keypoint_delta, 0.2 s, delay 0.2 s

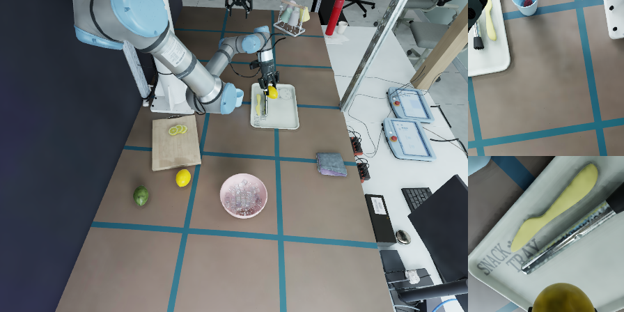R 215 890 1050, 24 87 -43, 77 10 63, 56. L 32 659 1401, 0 100 0, -96 0 27, 87. Camera 1013, 1 82 57, 100 -1 0

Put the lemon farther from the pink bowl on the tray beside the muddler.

R539543594588499546511485511 L500500500496500501504500499
